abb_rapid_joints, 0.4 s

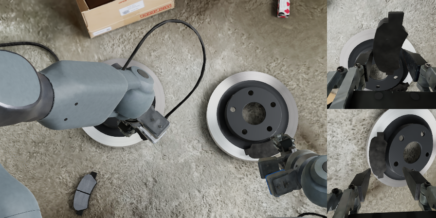R joints -106 47 19 120 -54 -27 -41, 206 -287 122, 36 -1 -93, 93 1 36, 54. L joints -28 -89 118 -86 -25 11 31, 368 17 131, -2 -1 -100, -49 87 0, 47. Camera 135 28 1331, 20 -7 -98, -31 -95 0
T_ROB_R: MoveAbsJ [-106.1,46.7,18.8,119.5,-53.6,-27.2,-40.9], vmax, fine, tool0;
T_ROB_R: g_MoveTo 54.3;
T_ROB_L: MoveAbsJ [-28.4,-89.3,117.9,-86.2,-24.8,11.0,31.2], vmax, fine, tool0;
T_ROB_L: g_MoveTo 47.4;

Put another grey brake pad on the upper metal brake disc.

T_ROB_R: g_MoveTo 53.6;
T_ROB_L: MoveAbsJ [-24.9,-91.5,113.7,-83.2,-6.6,7.3,37.0], vmax, fine, tool0;
T_ROB_L: g_MoveTo 2.4;
